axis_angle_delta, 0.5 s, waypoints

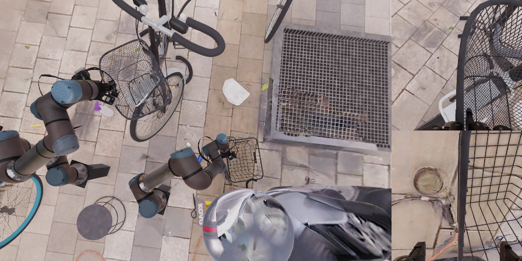R 428 -727 246, -42 -39 -82, 42 -88 21, 87. L 565 9 937, 37 6 -93, 66 -72 22, 5. Camera 389 -476 1812, 12 4 -99, 31 -95 0

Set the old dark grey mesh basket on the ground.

right position: 0.0 0.0 0.0; rotation: 0.81 0.01 -0.58 0.1
left position: -0.8 0.4 3.5; gripper: 0.0
